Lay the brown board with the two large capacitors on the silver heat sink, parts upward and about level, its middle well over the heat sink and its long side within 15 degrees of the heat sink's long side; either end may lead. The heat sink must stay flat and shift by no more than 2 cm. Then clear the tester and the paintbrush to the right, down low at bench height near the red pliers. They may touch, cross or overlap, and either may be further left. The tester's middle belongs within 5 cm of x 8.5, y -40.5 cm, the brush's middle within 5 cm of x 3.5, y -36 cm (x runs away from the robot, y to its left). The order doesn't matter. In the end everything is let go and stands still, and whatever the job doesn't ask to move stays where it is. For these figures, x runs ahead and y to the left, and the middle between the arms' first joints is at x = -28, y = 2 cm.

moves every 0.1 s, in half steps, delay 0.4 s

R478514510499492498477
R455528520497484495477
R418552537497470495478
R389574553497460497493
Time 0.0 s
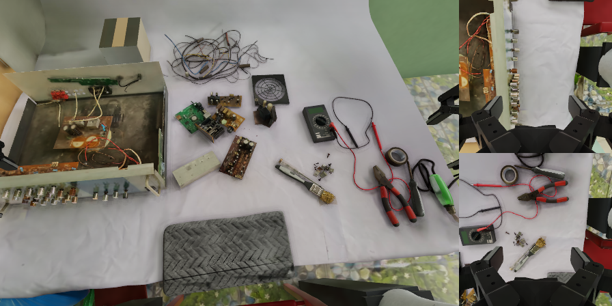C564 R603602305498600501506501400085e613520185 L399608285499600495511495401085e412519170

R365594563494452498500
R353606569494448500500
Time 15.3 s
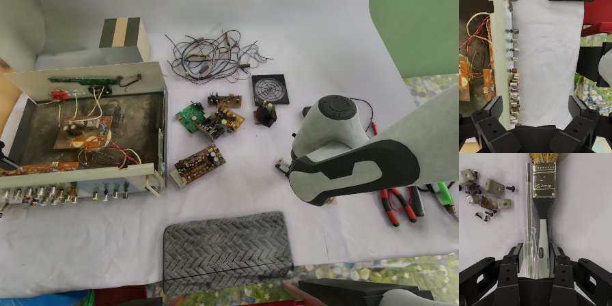C564 R553677321499600500438500422033e586524259 L399608285499600495511495401085e412519170

R503482497
R503462497
R533446495501514498490
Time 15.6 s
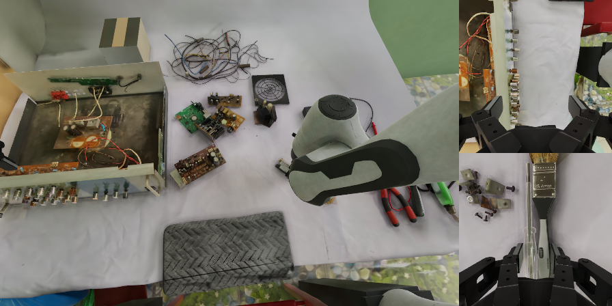C564 R553677321499600500438500422033e586524259 L399608285499600495511495401085e412519170

R560430493502528499490
R602434492504550501490
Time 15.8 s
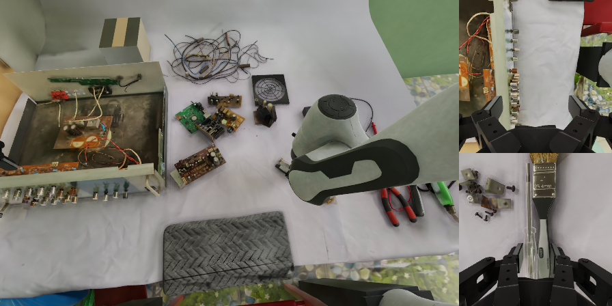C564 R553677321500600500438500421033e586524259 L399608285499600495511495401085e412519170

R634442483504564501490
R652456474504574501490
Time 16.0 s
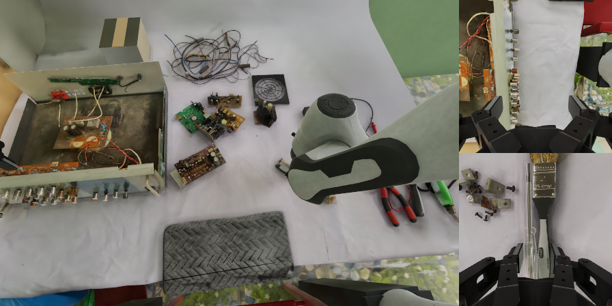C564 R554676321500600498438499422033e587524259 L399608285499600495511495401085e412519170

R658466467504580501490
R651472469505580504490
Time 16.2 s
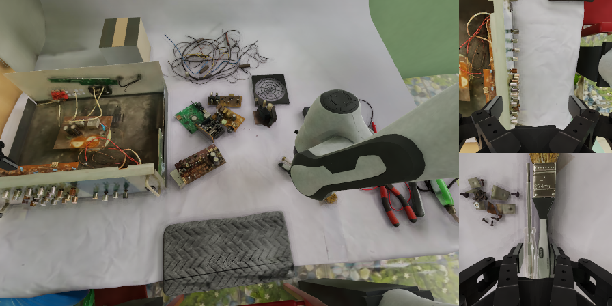C564 R559674323501600498431499427033e589523258 L399608285499600495511495401085e412519170

R642474471507578504490
R620480475509568505490
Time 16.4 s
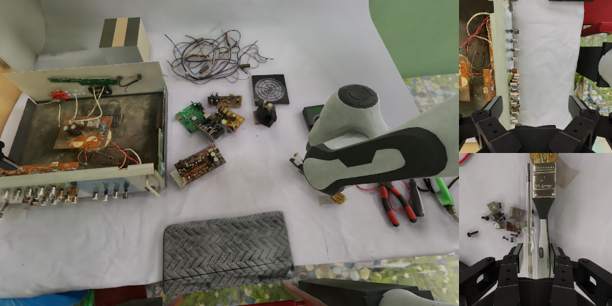C564 R570672322502600498420500440033e592521256 L399608285499600495511495401085e412519170

R602484478510560503490
R566492480510542503490
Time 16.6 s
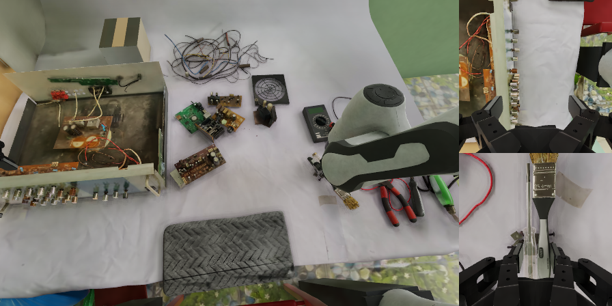C564 R582672321502600496410500456033e596520255 L399608285499600495511495401085e412519170

R539500482507528504490
R512496487507516504490
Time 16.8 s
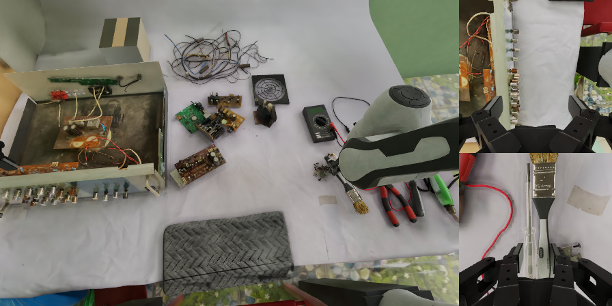C564 R593673320502600496404501473033e599519254 L399608285499600495511495401085e412519170

R501494490508508502490
R498492493508504502490
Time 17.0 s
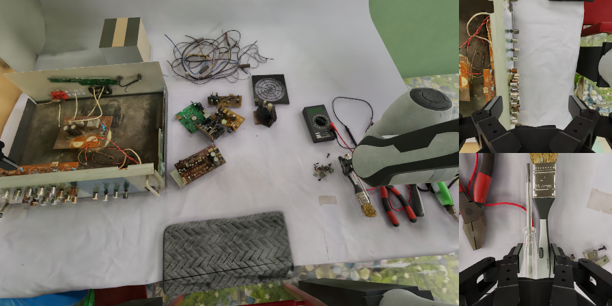C564 R601673319502600497401501484033e601519254 L399608285499600495511495401085e412519170

R500492494506502502490
R500492494506502502490
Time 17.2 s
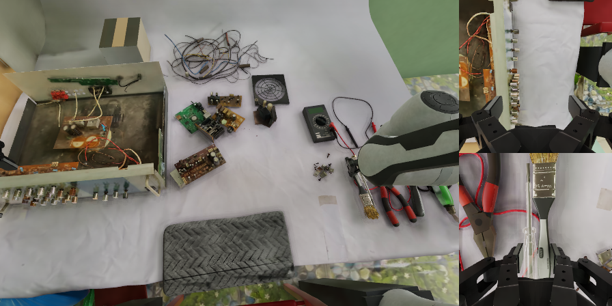C564 R603674318501600497401500489033e602519255 L399608285499600495511495401085e412519170

R502490494506502500490
R502490494
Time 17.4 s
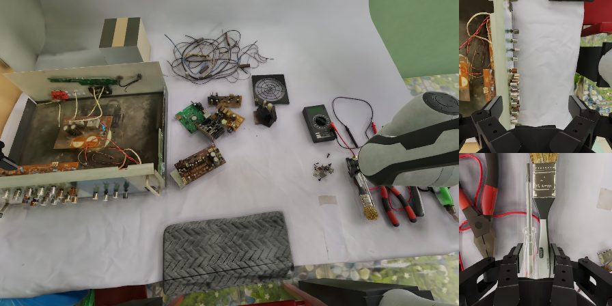C564 R602674318500600497401500490033e602519255 L399608285499600495511495401085e412519170

R500490494
R497490495
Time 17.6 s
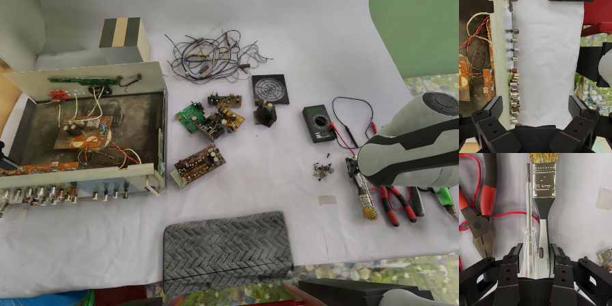C564 R602674318500600497401500490033e601519255 L399608285499600495511495401085e412519170

R497488497
R496488499
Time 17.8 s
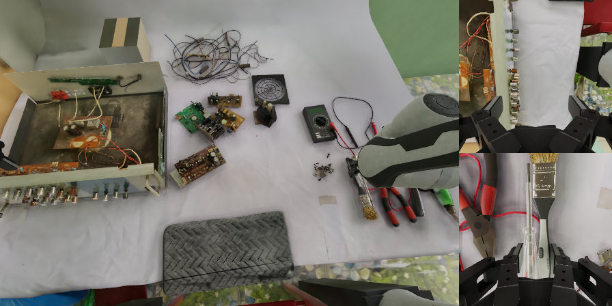C564 R603674318501600499400500490033e602519255 L399608285499600495511495401085e412519170

R496490499
R498494499
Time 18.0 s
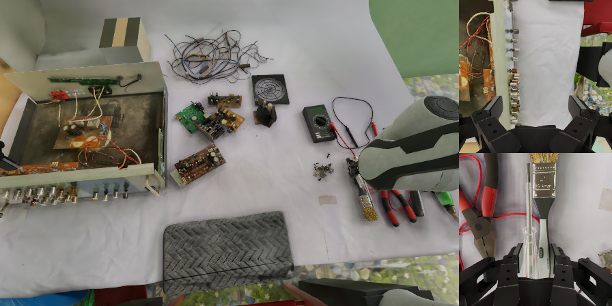C564 R603674318501600499400501490033e602519254 L399608285499600495511495401085e412519170

hold
hold
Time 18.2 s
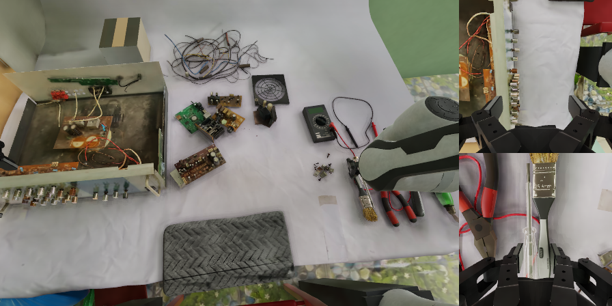C564 R603674318500600500400500491033e602518254 L399608285499600495511495401085e412519170

R502504499
R502504499
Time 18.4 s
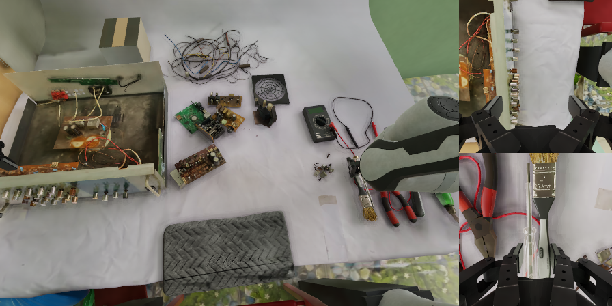C564 R602673318500600501400500491033e602518253 L399608285499600495511495401085e412519170

R502502499
hold
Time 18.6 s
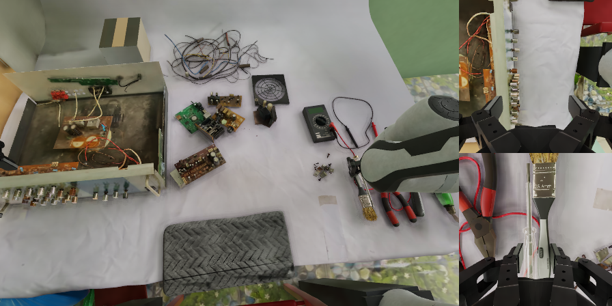C564 R602672318500600501400500491033e603518252 L399608285499600495511495401085e412519170

hold
hold
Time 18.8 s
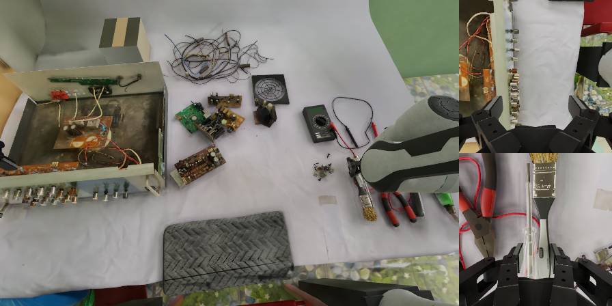C564 R602672317500600501400500491033e603518252 L399608285499600495511495401085e412519170

hold
hold
hold
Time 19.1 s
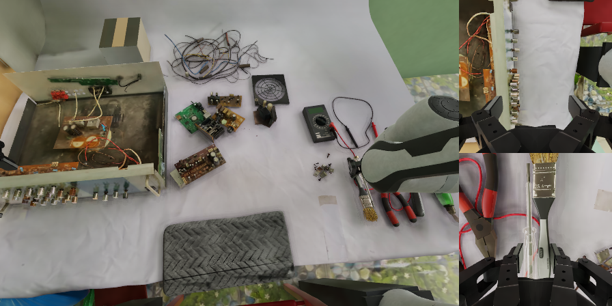C564 R603672317500600500400500491033e603518252 L399608285499600495511495401085e412519170

R499508504
R499514504
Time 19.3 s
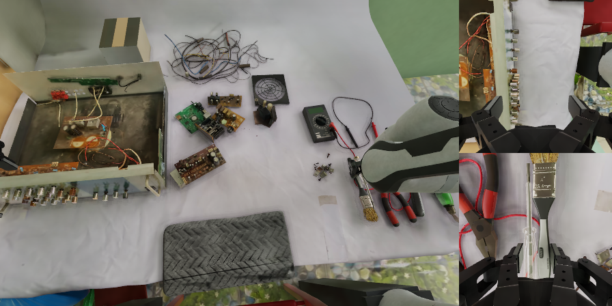C564 R603673317500600500400500491033e603518252 L399608285499600495511495401085e412519170

R499520504
R499526504
R499526504
R500524506
R504520509
R505516512
R505514512502498501516
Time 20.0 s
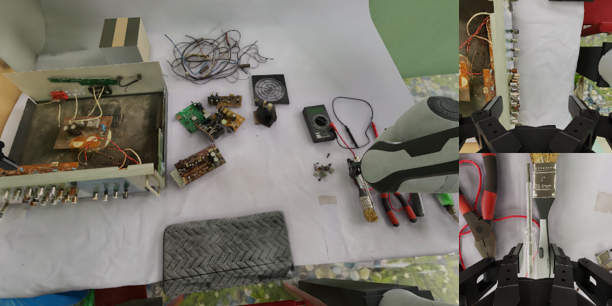C564 R602673316500600499400500491033e602518253 L399608285499600495511495401085e412519170

R504510509502498501516
R502476507500498500516
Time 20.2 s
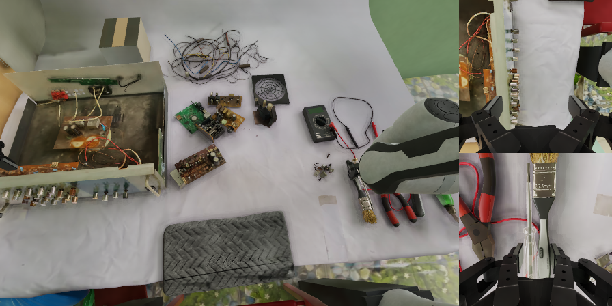C564 R602674316500600499400500491033e602518254 L399608285499600495511495401085e412519170

R501442504500500500510
R498408499500500500536
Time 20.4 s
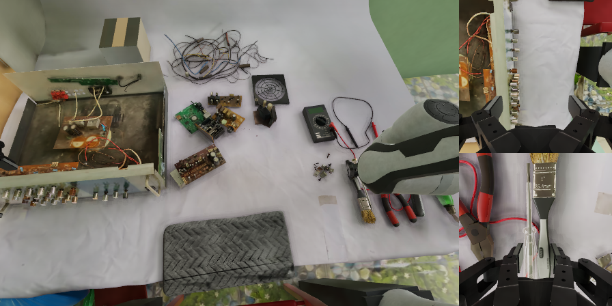C564 R602675316500600500400500491033e601519255 L399608285499600495511495401085e412519170

R494380492499502502536
R488382484499504504535
